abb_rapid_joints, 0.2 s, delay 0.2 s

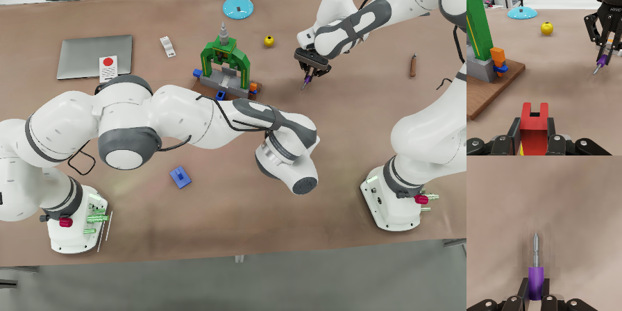R joints -14 25 34 -132 -16 148 -115, 465 -327 34, -9 7 -99, 58 81 0, 16. L joints -80 55 -11 -79 76 106 -131, 238 -178 87, 87 0 -50, 0 -100 0, 29. Camera -315 14 1057, 41 -2 -91, -6 -100 -1
T_ROB_R: MoveAbsJ [-14.3,25.2,33.8,-131.9,-15.6,147.9,-114.9], vmax, fine, tool0;
T_ROB_R: g_MoveTo 15.9;
T_ROB_L: MoveAbsJ [-80.2,54.8,-11.5,-79.2,76.4,105.8,-130.9], vmax, fine, tool0;
T_ROB_L: g_MoveTo 28.6;

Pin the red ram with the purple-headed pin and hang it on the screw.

T_ROB_R: MoveAbsJ [-16.2,17.9,39.3,-132.4,-3.1,134.0,-107.4], vmax, fine, tool0;
T_ROB_R: g_MoveTo 0.0;
T_ROB_L: g_MoveTo 0.0;
